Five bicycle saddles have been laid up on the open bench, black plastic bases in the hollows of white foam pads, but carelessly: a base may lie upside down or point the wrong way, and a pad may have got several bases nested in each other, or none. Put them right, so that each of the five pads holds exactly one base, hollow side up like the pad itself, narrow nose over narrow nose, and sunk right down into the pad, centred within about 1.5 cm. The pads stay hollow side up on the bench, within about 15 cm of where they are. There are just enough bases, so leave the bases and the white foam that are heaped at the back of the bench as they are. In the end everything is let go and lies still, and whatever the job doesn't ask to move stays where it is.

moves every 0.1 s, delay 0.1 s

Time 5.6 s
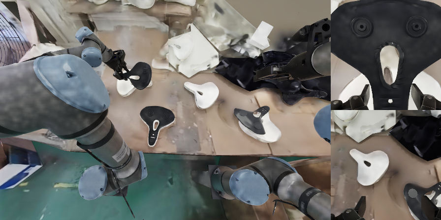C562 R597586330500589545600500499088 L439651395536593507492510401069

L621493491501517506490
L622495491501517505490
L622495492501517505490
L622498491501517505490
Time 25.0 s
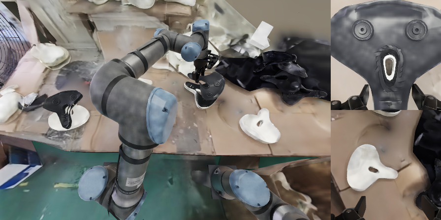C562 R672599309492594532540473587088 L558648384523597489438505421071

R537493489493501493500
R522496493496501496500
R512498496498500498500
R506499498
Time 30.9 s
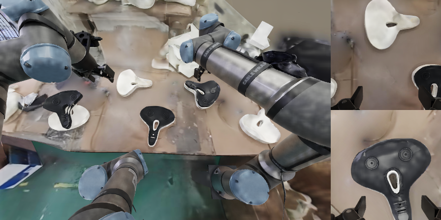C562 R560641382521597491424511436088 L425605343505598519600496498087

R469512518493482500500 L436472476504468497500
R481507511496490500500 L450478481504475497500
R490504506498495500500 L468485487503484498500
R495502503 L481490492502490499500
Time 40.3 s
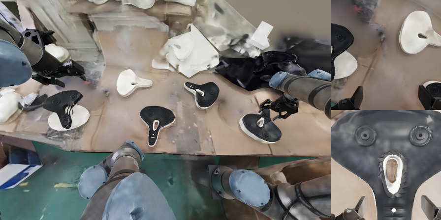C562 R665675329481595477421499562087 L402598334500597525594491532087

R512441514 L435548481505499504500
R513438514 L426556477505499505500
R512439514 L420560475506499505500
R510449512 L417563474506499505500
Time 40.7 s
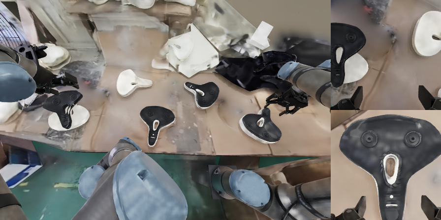C562 R668663332481595477421499562087 L388609331497596529594493533087

R508459509 L415564473506499505500
R506472506 L416564473506499505500
R504482504 L417563473506499505500
R503489502 L425557475505499505500
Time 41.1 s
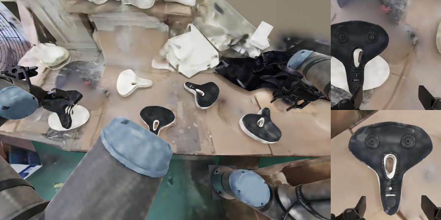C562 R670653334481595477421499562087 L368624325493594533594495533087

R502494501 L432552478505499504500
R501496500 L447541482504500503500
R501497500 L459532486503500502500
L474521491
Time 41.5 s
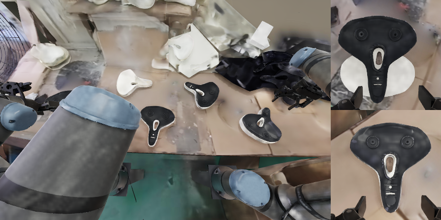C562 R670651335481595477421499562087 L351636320490592537594497533087

L484513494
L492507497
L496504498
L498502499
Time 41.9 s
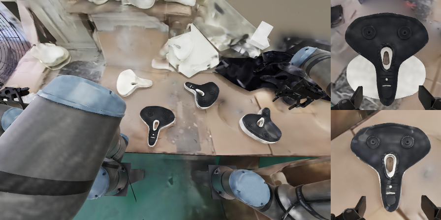C562 R670651335481596477421499562087 L346640318489592538594497533087

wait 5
L499509504
L498518508
L496536515499500501500
L494551521
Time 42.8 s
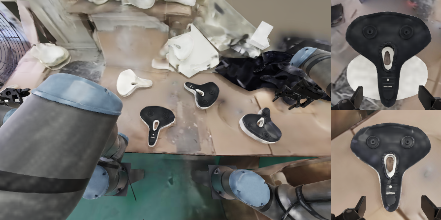C562 R670651335481596477421499562087 L346642319489592538594497533087

L494555523
L494554523
L496544519
L497534514
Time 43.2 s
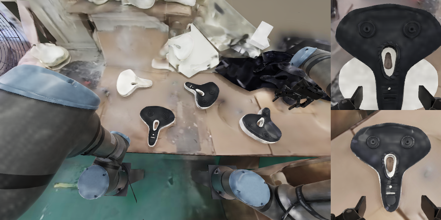C562 R670651335481596477421499562087 L344654324488592538594498533087

L499522509
L499513506
L500507503
L500504502
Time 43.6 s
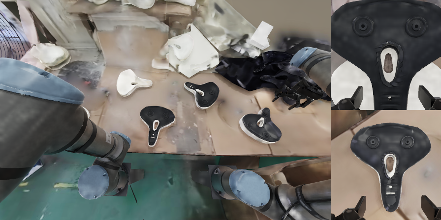C562 R670651335481596477421499562087 L343661326488592538594498533087

L501502501500500500460
L501501501500500500460
L501501501500500500460
hold
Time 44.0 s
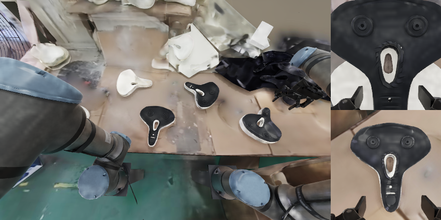C562 R670651335481596477421499562087 L343661327488592538594498534079

L500500500500500500460
L500500500500500500460
L500500500500500500460
L500494500500500500460
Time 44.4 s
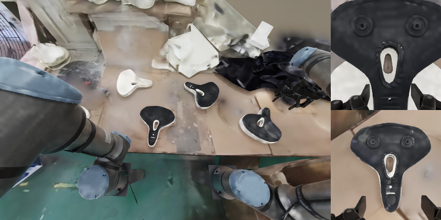C562 R670651335481596477421499562087 L343661327488592538594499534068

L500488500
L506477504500498500490
L511467508499496500490
L525461518499491499490
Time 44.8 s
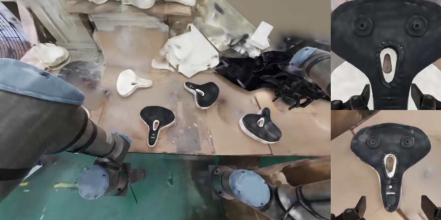C562 R670651335481596477421499562087 L344660327488592537594498534068

L537457526498487498490
L555463538498481497490
L568468547497477496490
L579477553497473495490
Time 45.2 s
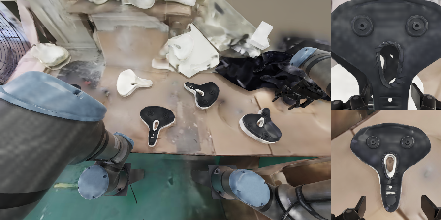C562 R670651335481596477421499562087 L353651333487593535590497543068

L586483557497471495490
L589488560497469496490
L591491561498468496490
L592494562498468497490
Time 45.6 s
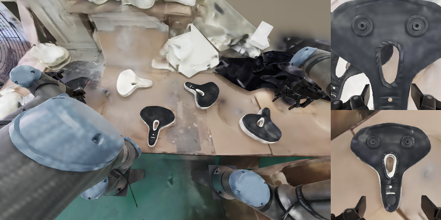C562 R670651335481596477421499562087 L372647346483595528578495563068

L593496562498468498490
L593497562499468498490
L594498562499468499490
L594499562499468499490
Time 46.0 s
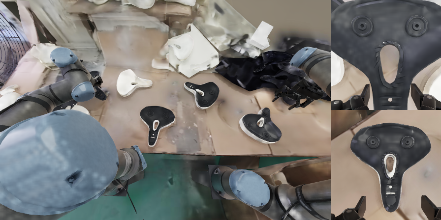C562 R670651335481596477421499562087 L395646361479596521558495581068

L594499563499468500490
L594501563500468500490
L594502562500468501490
L592505561501468501490
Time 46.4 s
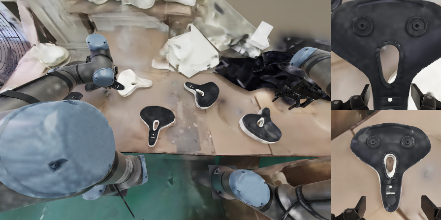C562 R670651335481596477421499562087 L417646375475596514534495594068

L590507559501469502490
L581508554501472502490
L573509548501475502490
L557508538501480502490
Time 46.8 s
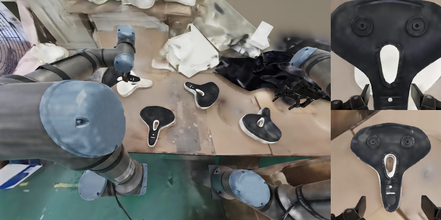C562 R670651335481596477421499562087 L438648389472596507509495599068

L544507529501485502490
L529505519500490501490
L517503512500494501490
L509501507500497501490
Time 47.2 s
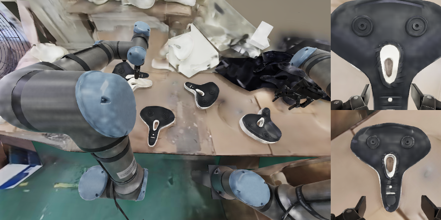C562 R670651335481596477421499562087 L450650397470595504496495600068

L504500504
L501499502
hold
hold
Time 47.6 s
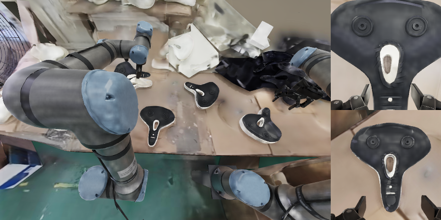C562 R670651335481596477421499562087 L452650398469595503494495600068

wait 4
L500508500
L500517500
L499534501
L499549501
L499552501
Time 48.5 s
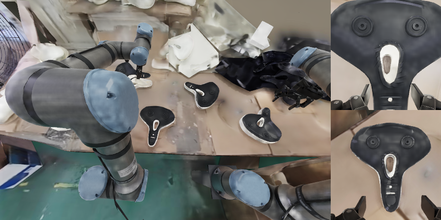C562 R670651335481596477421499562087 L452653398469595503494494600068

L499551500
L499541500
L499532499
L499521499
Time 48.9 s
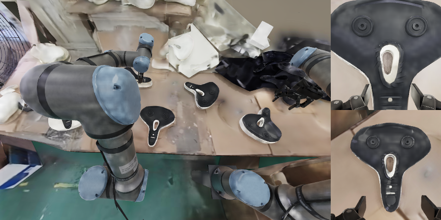C562 R670651335481596477421499562087 L452664399469595503494494600068

L499513499
L499508499
L499505499
L499504499500499500520
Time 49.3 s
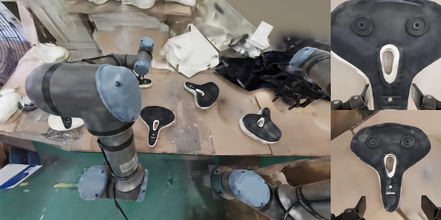C562 R670651335481596477421499562087 L452668399469595504494494600068

L499503499500499500520
L499502499500499500520
L499502499499499500520
L499501499499500500514
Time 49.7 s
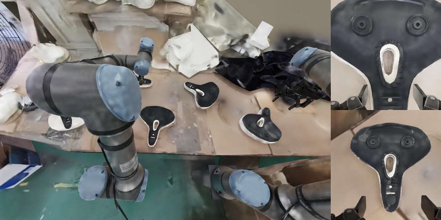C562 R670651335481596477421499562087 L452669399469595503493494600081

hold
hold
hold
hold
